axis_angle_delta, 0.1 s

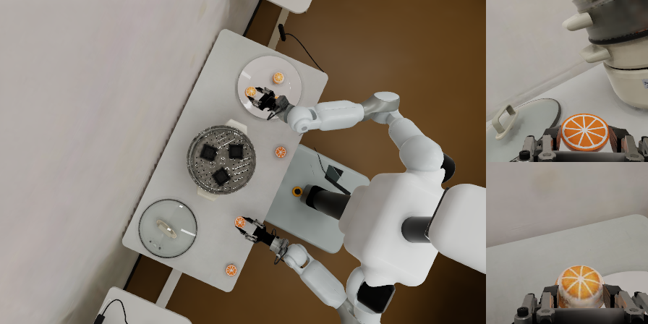R 631 -267 157, 76 -18 -62, -24 -97 -2, 47. L 409 281 102, 96 -2 -27, -14 -90 -42, 53. Camera 511 78 1466, 1 -4 -100, -89 -45 1

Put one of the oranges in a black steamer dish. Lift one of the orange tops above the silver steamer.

right position: 0.7 2.0 3.0; rotation: -0.15 -0.21 0.97 4.6; gripper: 3.7
left position: 0.5 -0.1 1.0; rotation: 0.79 -0.42 -0.44 5.6; gripper: 4.3
